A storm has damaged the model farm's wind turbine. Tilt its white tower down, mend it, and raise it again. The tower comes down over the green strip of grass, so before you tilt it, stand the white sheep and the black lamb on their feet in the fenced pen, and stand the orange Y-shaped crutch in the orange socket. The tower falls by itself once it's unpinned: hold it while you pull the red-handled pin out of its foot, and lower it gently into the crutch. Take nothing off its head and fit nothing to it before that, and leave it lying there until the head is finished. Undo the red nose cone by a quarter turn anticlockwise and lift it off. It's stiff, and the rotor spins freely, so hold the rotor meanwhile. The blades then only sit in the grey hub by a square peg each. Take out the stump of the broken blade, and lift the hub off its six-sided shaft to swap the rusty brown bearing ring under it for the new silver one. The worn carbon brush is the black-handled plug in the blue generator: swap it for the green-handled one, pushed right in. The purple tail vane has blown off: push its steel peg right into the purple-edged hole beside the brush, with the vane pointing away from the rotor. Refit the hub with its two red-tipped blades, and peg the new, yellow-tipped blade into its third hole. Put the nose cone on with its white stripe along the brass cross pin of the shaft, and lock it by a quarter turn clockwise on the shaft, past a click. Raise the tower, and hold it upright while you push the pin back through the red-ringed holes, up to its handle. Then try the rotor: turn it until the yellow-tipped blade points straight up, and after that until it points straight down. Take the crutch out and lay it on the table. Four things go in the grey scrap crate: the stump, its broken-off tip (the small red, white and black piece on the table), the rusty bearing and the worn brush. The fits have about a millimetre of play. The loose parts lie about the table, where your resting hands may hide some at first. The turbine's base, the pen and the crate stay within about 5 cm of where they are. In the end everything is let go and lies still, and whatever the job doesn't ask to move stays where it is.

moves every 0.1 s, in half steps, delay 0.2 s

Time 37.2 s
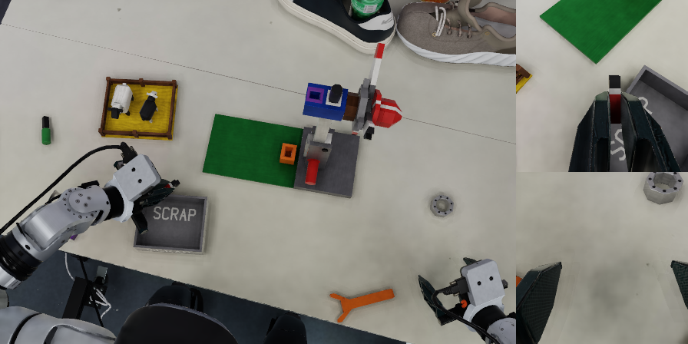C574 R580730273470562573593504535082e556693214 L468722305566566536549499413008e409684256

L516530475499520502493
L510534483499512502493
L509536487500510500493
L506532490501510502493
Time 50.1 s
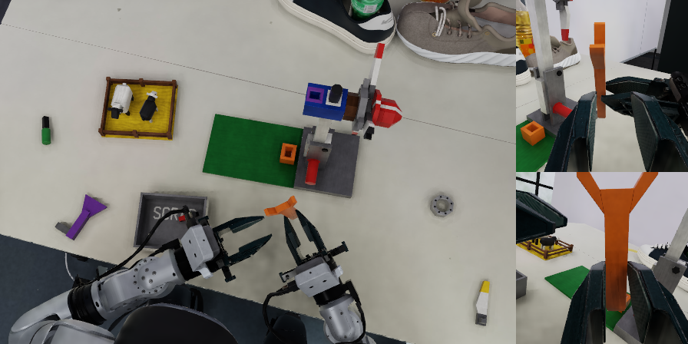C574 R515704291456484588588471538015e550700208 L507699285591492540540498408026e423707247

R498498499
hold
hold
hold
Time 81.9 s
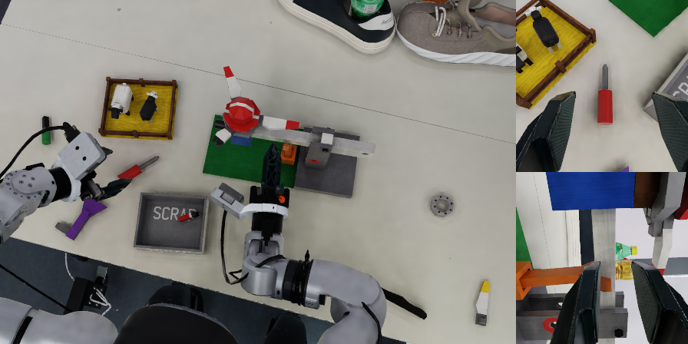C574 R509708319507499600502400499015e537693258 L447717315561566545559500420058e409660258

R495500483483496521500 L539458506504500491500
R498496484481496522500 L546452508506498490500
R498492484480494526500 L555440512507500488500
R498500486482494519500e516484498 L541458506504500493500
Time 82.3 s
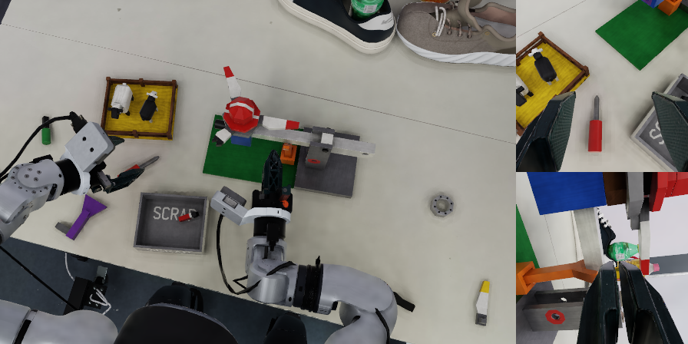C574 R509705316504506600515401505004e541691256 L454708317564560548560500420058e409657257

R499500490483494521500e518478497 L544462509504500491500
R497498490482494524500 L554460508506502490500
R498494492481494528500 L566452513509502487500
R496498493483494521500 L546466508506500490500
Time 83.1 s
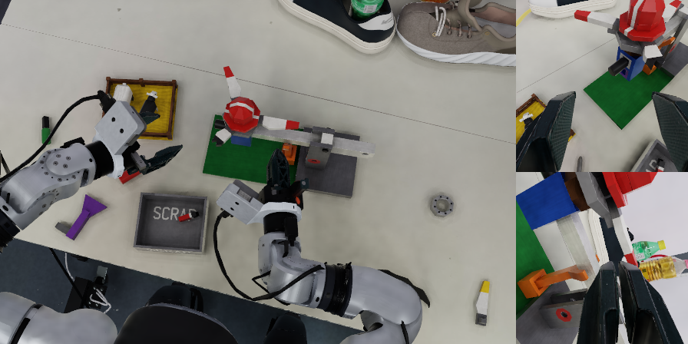C574 R510699315496520598538410520004e547685254 L472693321571547552559499420058e411661262

R500498500485494521500 L553490513510502491500
R501496504484492525500 L561498519512502491500
R506492507481492530500 L580496522517504487500
R503498503485494521500 L548498518513500494500
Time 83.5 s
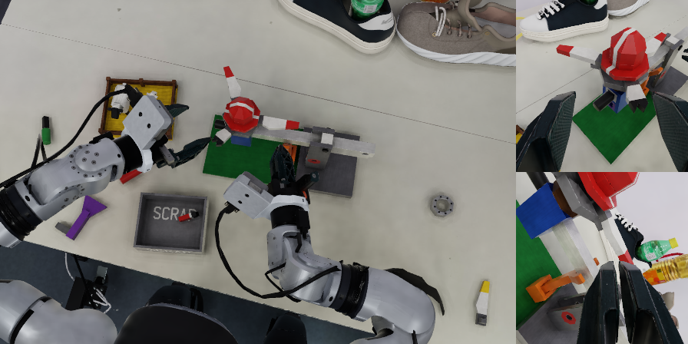C574 R511697315490525596549417527004e551682252 L483690323576539553558498418058e414666269

R505496509482494526500 L520498511510500499500
R508494514478492535500 L503494505506500500500
R516492522476492542500 L506494500
R516492527475492546500 L506496498
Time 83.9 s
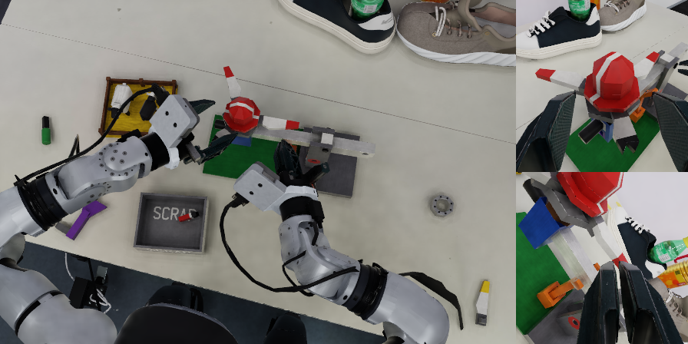C574 R512694317482531593559427535004e554679249 L491691325577533554557500418058e418671274

R516500529475492546500 L506496498
R519502530475492546500 L506496498
R519506530477492544500 L504498499
R517508531476492542500
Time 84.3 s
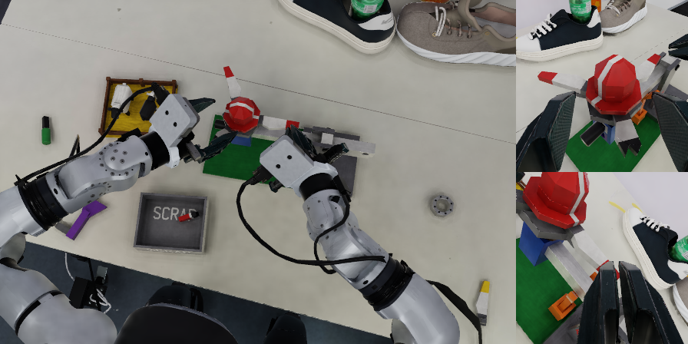C574 R515692322470536588573448546004e555677247 L491691325577532554557501418058e418671274

R512512528478492541500
R512512528479492539500
R507506517486496526500
R506508515488496524500
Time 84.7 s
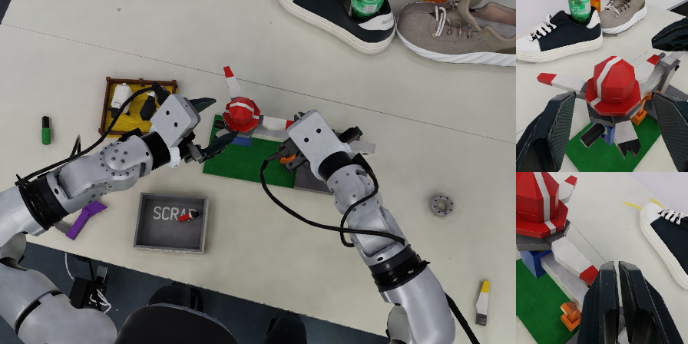C574 R518694328458539582579471554004e554678249 L491690325578532554557501418058e418671274

R501508512490494523500
R502508514490496525500
R502504508492498517500
R500504506492498517500
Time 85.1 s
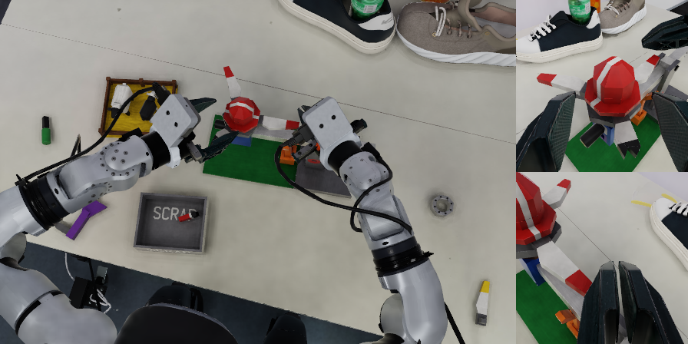C574 R519696331452538579581484557004e553679251 L491690325578532554557501418058e418671274

R498504507492496517500
R498508509491496521500
R500508508491496521500
R499504504494496516500
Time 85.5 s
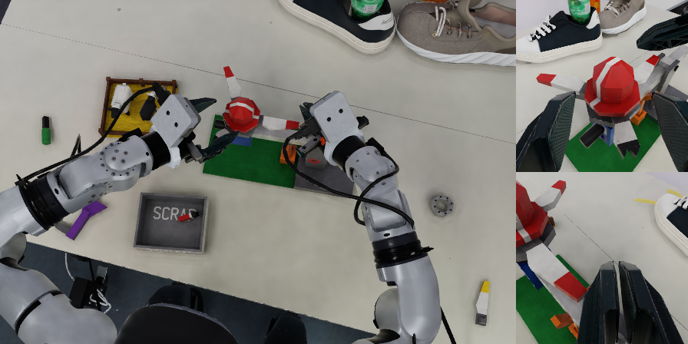C574 R520697333449537577581492558004e551679253 L491690325578532554557501418058e418671274

R496500501497498511500
R494498500498498507500
R491498498498498507500
R493498498498498507500
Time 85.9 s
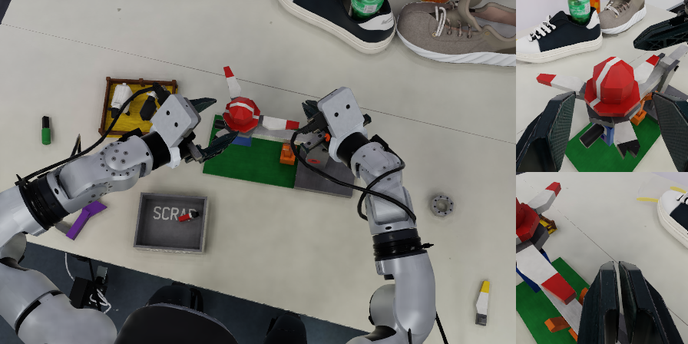C574 R521698334447536576581498558004e550680254 L491690325578532554557501418058e418671274

R493498496498496507500
R495498497497498505500
hold
hold
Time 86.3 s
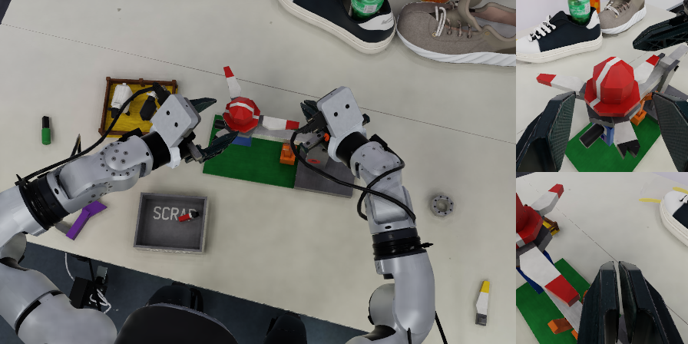C574 R520698334445536576581499559004e550680254 L491690325578532554557501418058e418671274

hold
hold
R488504509 L513506509500502500500
R478508518 L523510517500504500500
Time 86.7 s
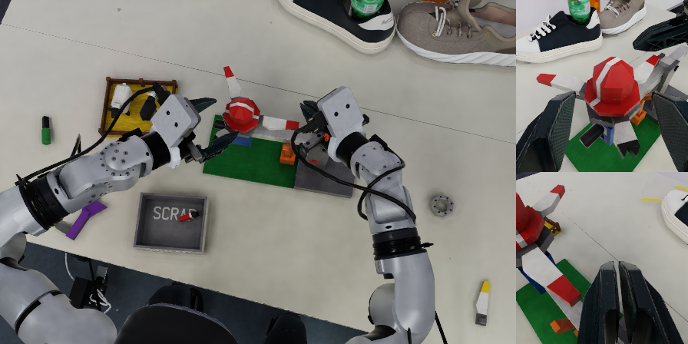C574 R520698334445536575581500559004e549680254 L491690325578532554557501418058e419671275

R479512520500500500500 L524514520501504502500
R488514518 L513516519
R494514510 L510514516
R497510505 L510512514
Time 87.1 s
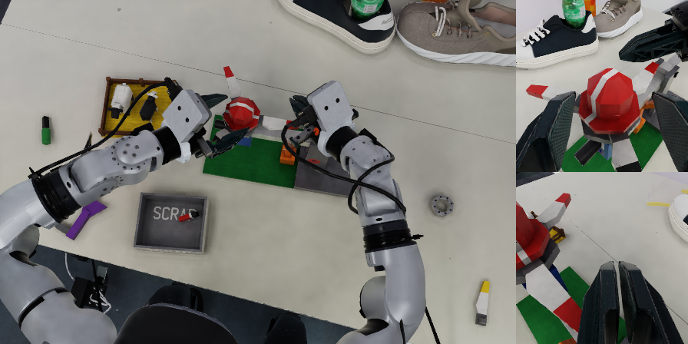C574 R516698336443534575580502560004e547680257 L496691327579531552555501416058e422673277

R499508502 L509510512
R496510501 L509510510
R496510501 L509508510
R496508501 L509508510
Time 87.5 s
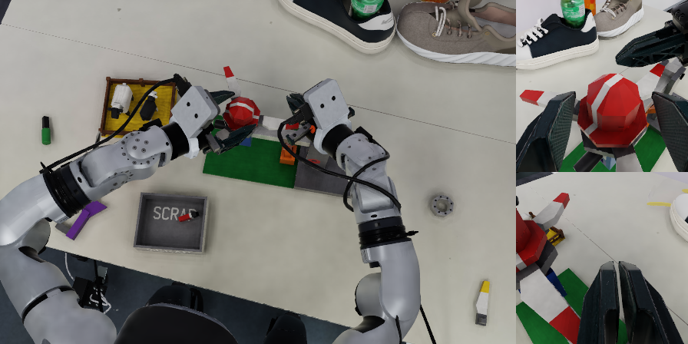C574 R515699337444535575580502559004e546680258 L498693329579531552555501416058e424674279

R496508499 L504506507
R500508500 L501504504
R500508500
R499508498
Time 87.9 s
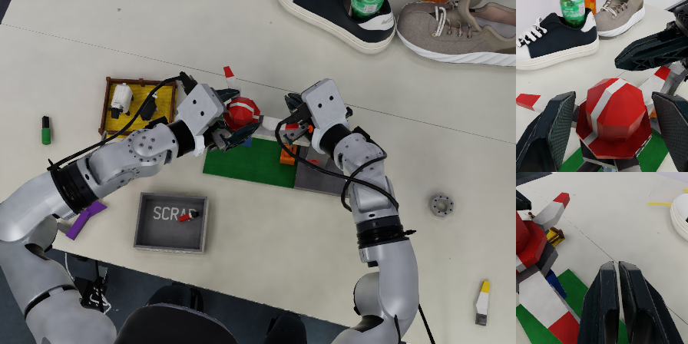C574 R514699338444534575581502559004e545681258 L500694331579532552555501416058e426675280

R502506499 L498500501500502500467
R499504498 L498500501500502500467
R500504500 L500500500500500500481
L498500501500500500490
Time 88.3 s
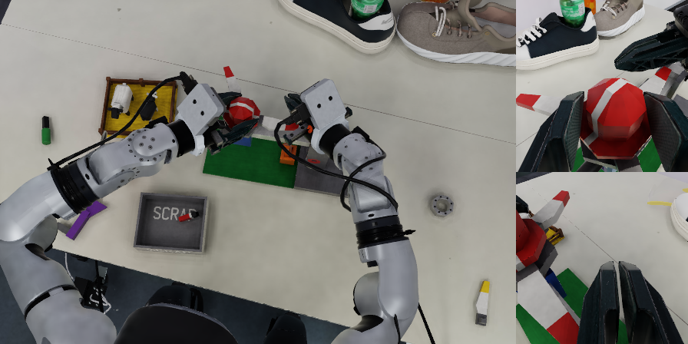C574 R514700338444535575581501559004e545681258 L500694331579532552554501416040e426675280

L500500500500500500490
L500500500500500500490
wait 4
R503500487 L500500500500494500490
R505500474 L501500502500488500490
R498500455 L501500502500482500490
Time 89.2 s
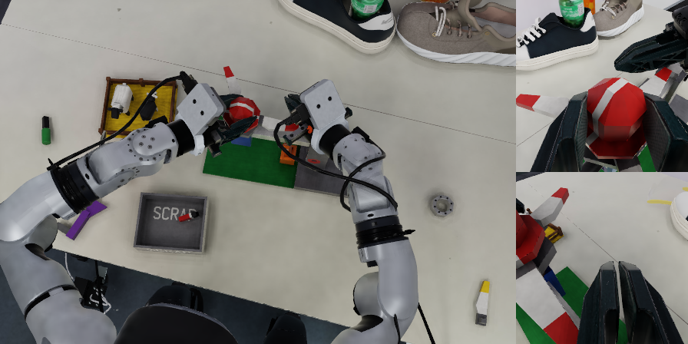C574 R514700338445536575581501559004e546681257 L500694331579532552554502416036e426675280

R490494447 L501500502498478499490
R479492437502496506500 L499500502498474499490
R470490434502496506500 L501500502498472499490
R458490437502496506500 L499500502499470498490
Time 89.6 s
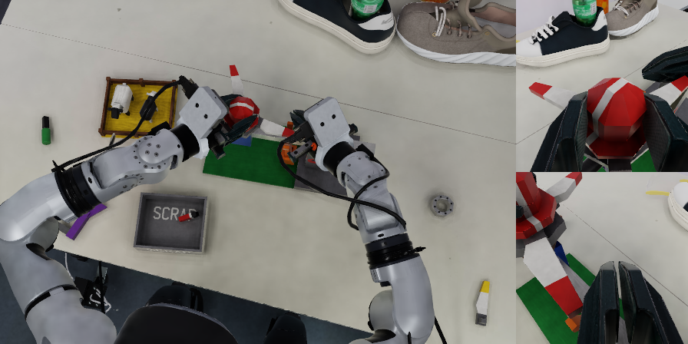C574 R516702330447537576582499558003e551683252 L499694331573532560563503422036e427676281

R453490440501496504500 L499500502499470496490
R464490460 L500500500499480496490
R468490467 L500498500499482496490
R472494474 L500500500499482496490
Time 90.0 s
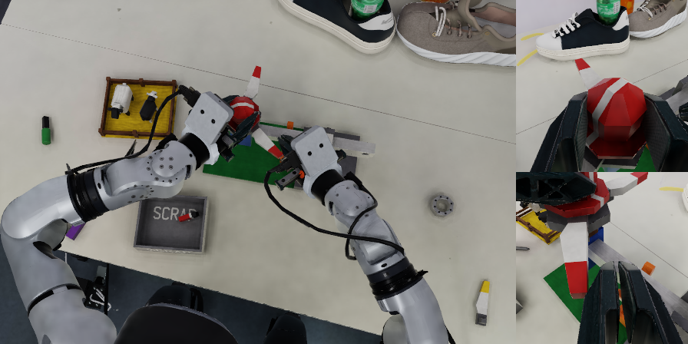C574 R510702320445536575581500559003e555684245 L499694332562532572575504434036e429677281

R472496474 L500500500497482497490
R476496480 L500500500498484499490
R476498482 L500500500498486499490
R479500485 L502498499499488498490
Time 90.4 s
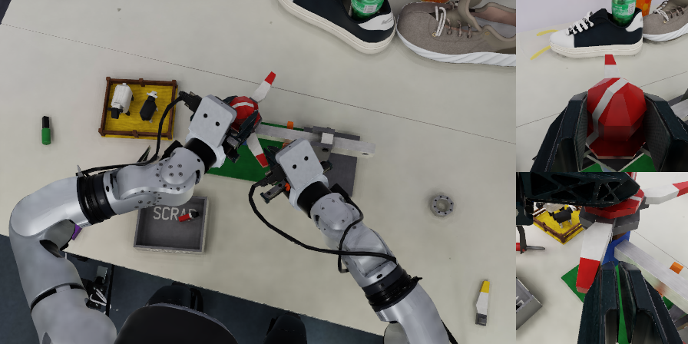C574 R505701316445536575580499560003e555685244 L499694332554531578582503443036e431679282

R482500486 L501498498499490498490
R489500491 L501498498499492498490
R489500491 L501498498499492498490
R489502491 L502498499499492498490
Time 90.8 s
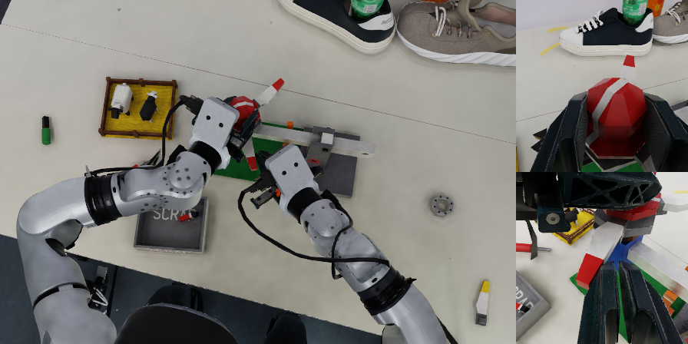C574 R502701314445536575580499560003e555686244 L498694332548532582586503449036e433680283

R485502490 L502498499499490498490
R490502492 L504498499499494498490
R495504495
R497504497
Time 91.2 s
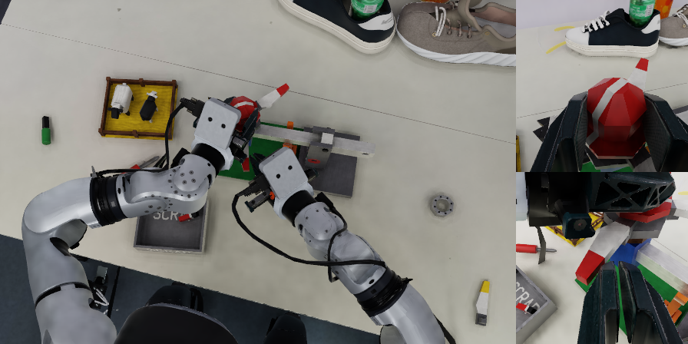C574 R500700313444535575580499560003e554687244 L498694332543532584589503454036e434680283

R499504496
R499504496
R499502496
hold
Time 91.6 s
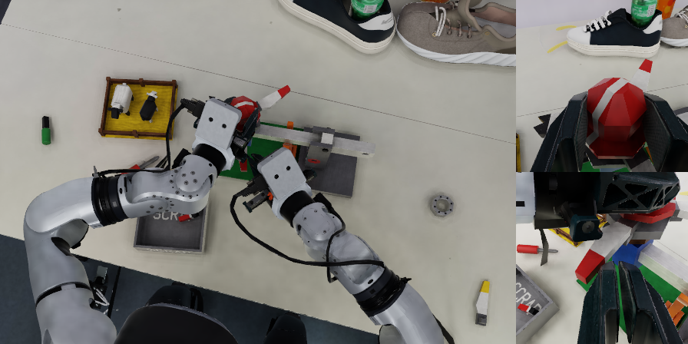C574 R500700312444535575580499560003e554687244 L498694332542532585589503454036e435680283

hold
hold
hold
hold
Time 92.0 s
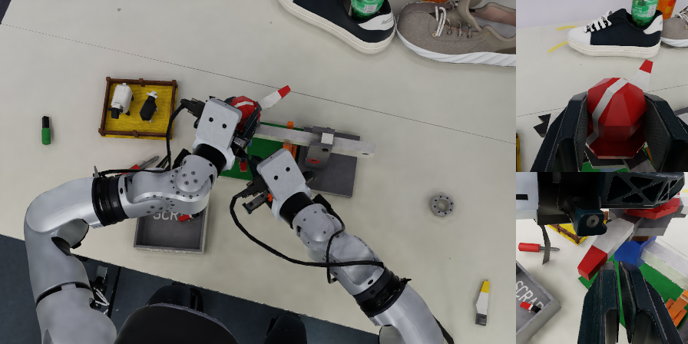C574 R499701312444536575580500560003e554687244 L498694332542532585589503455036e435680283

hold
R509500504
R516500506
R525494493 L499494498
R530488481 L499488498
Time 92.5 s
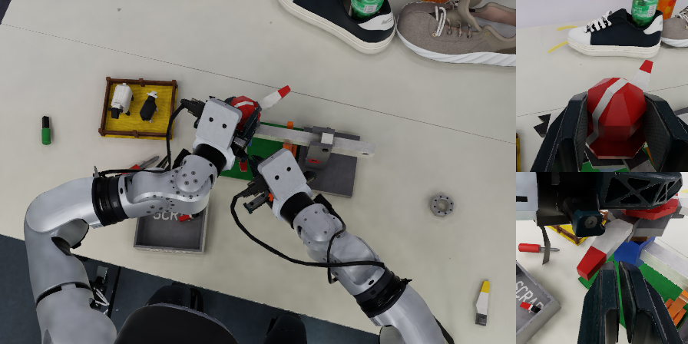C574 R500701312444536575580501560003e554687244 L498694332542532585589503455036e435680284

R520486482 L499490498
R509484481 L500484500
R512486482 L500478500
R516488481 L500474500
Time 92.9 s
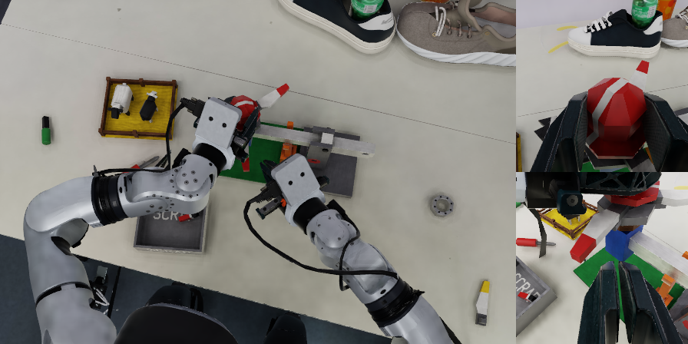C574 R504700309445536575581500559003e557685240 L498693332542532585589503455036e435680284

R508488485 L500480500
R504492493 L494486502
R501496498 L492484502
L491482505
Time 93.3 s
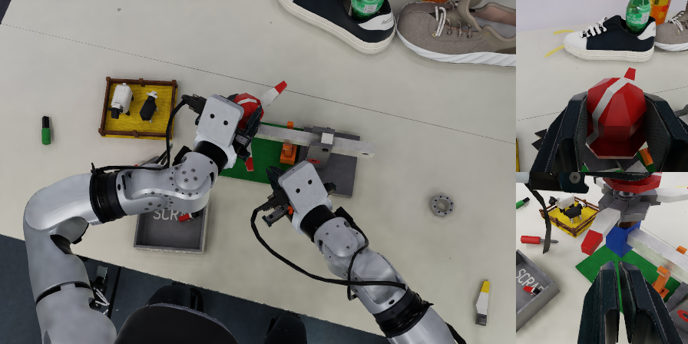C574 R506698306444536575580500559003e559684237 L499689332544532584588501453036e435678284

L491482505
L491484505e502504501
L491490505e502506499
L491494506
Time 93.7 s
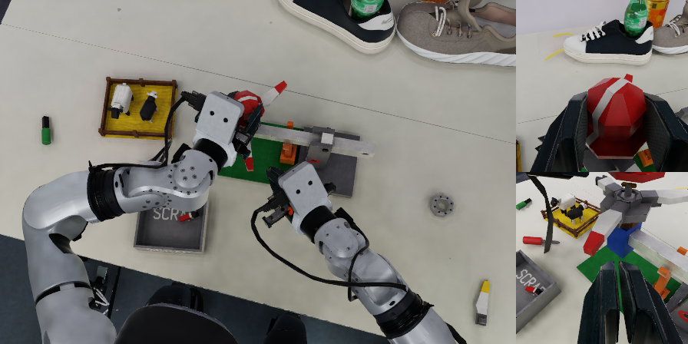C574 R506698306444536575580500560003e559683236 L500687331544532584588501453036e435676285

L489498507
L491500506
L493500506
L493500504
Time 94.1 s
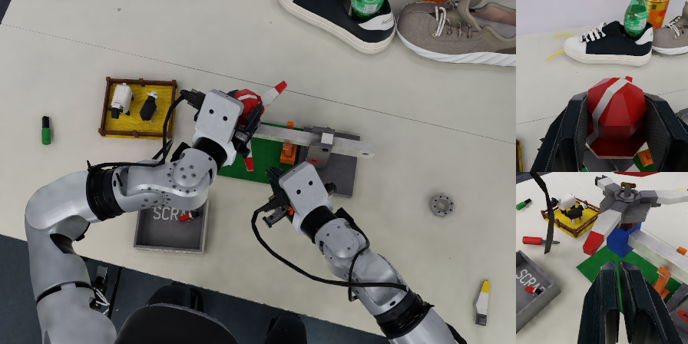C574 R507698306444536575580500560003e559683236 L499686331544532584588501453036e436677285

L493500504
L495500503
hold
hold
hold
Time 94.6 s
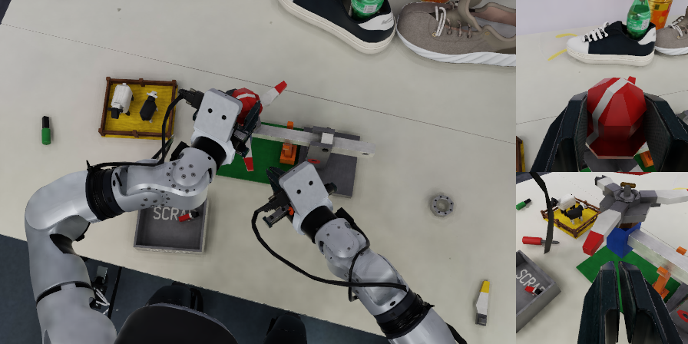C574 R507698306444536575580500560003e559683236 L499686332543532584589502454036e436677285

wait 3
L476494494499490488490
L454488490496478476490
R525502485500506500500 L443488489497474472490
R549504468500514500500 L447492489495476472490
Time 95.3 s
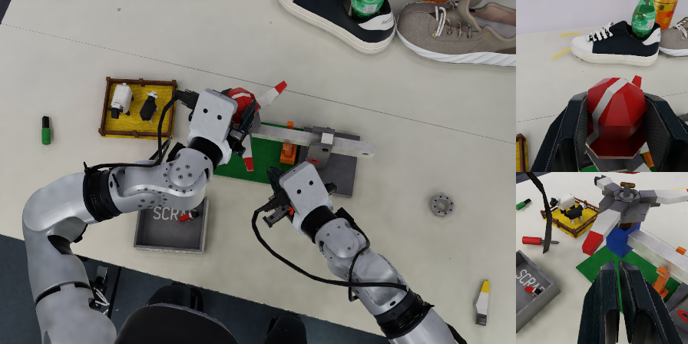C574 R507698306444536575580500559003e559683235 L495686332540531586591500458036e434678284

R555498460502514501500 L449498495496478478490
R551490459505512503500 L448504498497478480490
R554488461507514502500 L442512499496476485490
R557488460507516502500 L436514503498474486490
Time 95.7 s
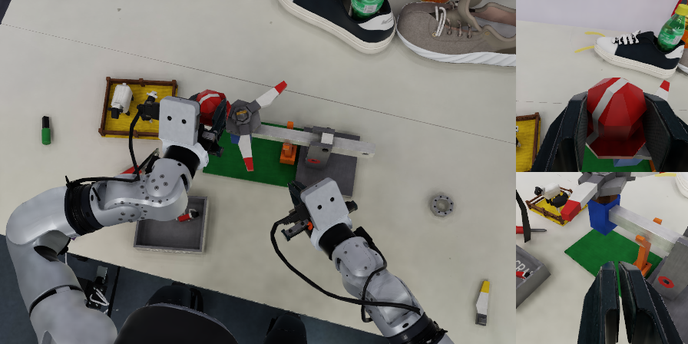C574 R516701301452538579586501552003e561680226 L485686331530529591595486474036e428681280

R556484462507514502500 L433516504499474488490e473524470
R558482463509514502500 L430522502499472490490e475524468
R559478465511514501500 L428522501499472490490
R558474470513516501500 L427520499500472494490
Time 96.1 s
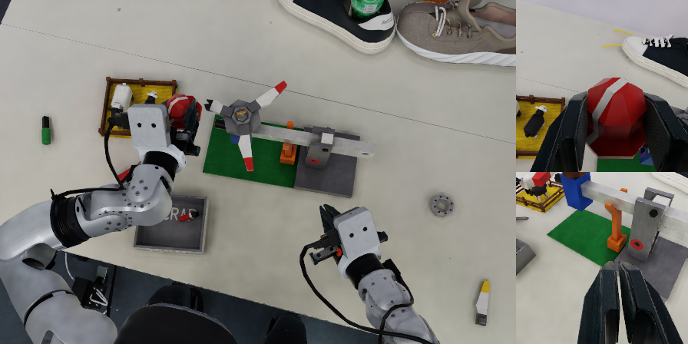C574 R529703292461540583591502541003e562672212 L472691332516530594597479491036e422684275

R562466475516516498500 L427526497500472494490
R567474472513514494500 L429528497499474496490
R548490477504510493500 L452518499501482498490
R549498474500510494500 L451518497499484498490
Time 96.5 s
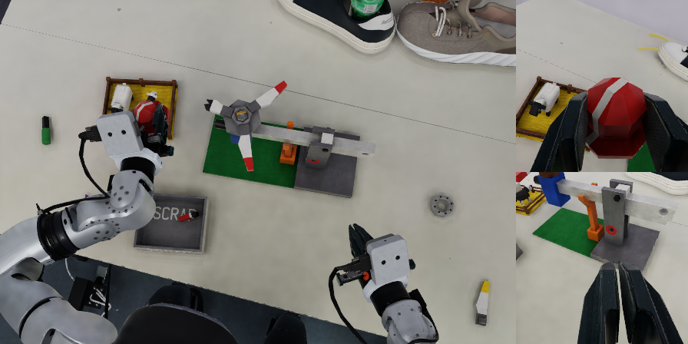C574 R539701285470535588595504531003e558668202 L458697332499532595597476509036e418687269

R555504466499512496500 L443528495498480501490
R569508456499518498500 L429538490496476501490
R550508470499512496500 L453522494500482500490
R523506485497506497500 L450520493501482502490
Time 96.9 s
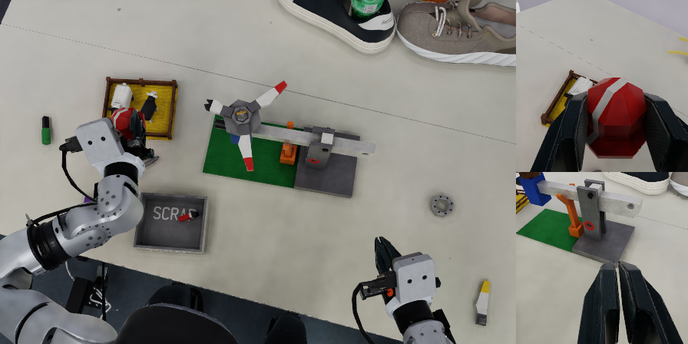C574 R549700280477534591597502524003e555671194 L447702330487534593595476522036e414687264

R507506494 L443528489499480502490
R503508495 L427540484497476505490
R501508496 L450522491499484502490
R500508494 L451520488499484504490
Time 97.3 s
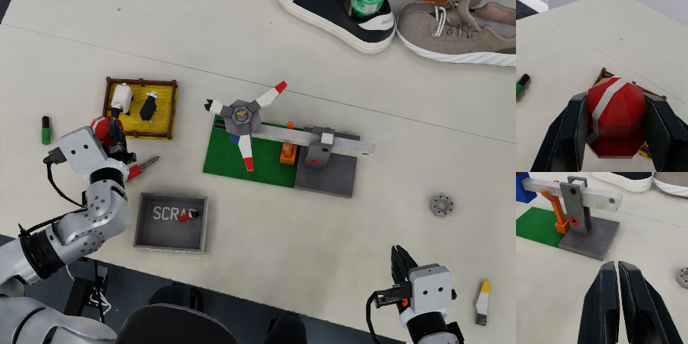C574 R553700277481534592598500520003e553672191 L437707329475535590592478534036e412687260

R498508494 L444528484498482507490
R499506496 L430538478496476509490
L450524484498484507490
L452524482498484507490
